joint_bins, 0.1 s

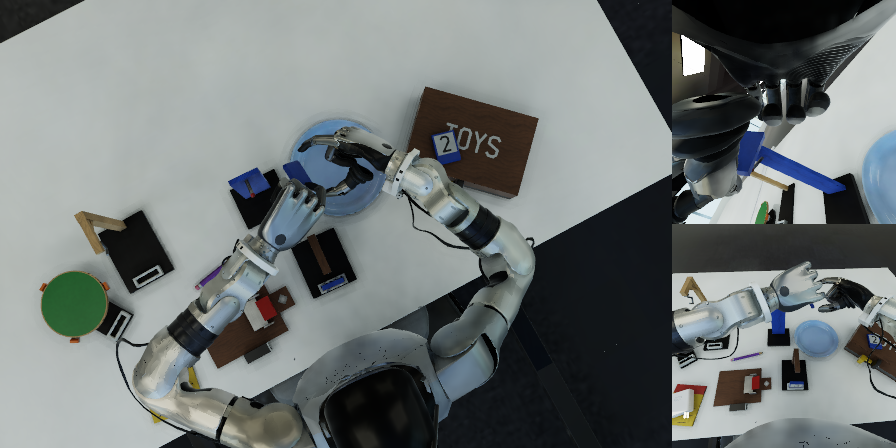R joints -29 -51 21 -10 26 19 20, 334 -62 226, -9 96 -26, -99 -11 -4, 66, tips -12 -53 139, -14 -134 135, 5 -76 88, 19 -80 86, 30 -85 75. L joints -64 56 -64 -22 44 6 -1, 318 -31 241, 58 -36 -73, 12 -85 51, 7, tips 1 84 131, -2 105 131, 7 79 84, 22 81 85, 36 82 77. Camera 183 -22 1339, 6 -3 -100, -40 -92 0

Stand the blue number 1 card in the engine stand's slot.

131 128 126 127 129 121 132 212 128 128 128 128 128 128 128 128 128 128 128 128 128 128 128 120 128 135 125 114 133 115 0 128 128 128 128 128 128 128 128 128 128 128 128 128 128 128
